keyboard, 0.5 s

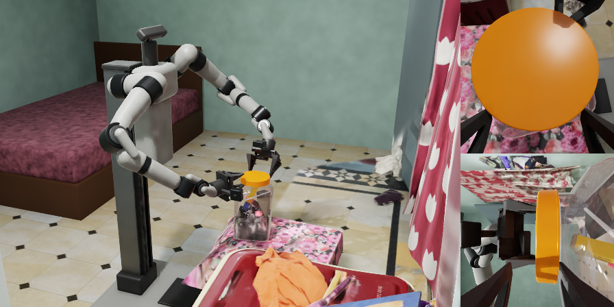R 41 706 1653, 79 -4 61, 3 100 2, 42. L 116 714 1736, -27 79 -55, -90 -1 44, 83. Camera 950, 0 34 94, 100 0 0

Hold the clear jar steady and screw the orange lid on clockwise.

R> z6 L> d15 r1 s9 e20 x10
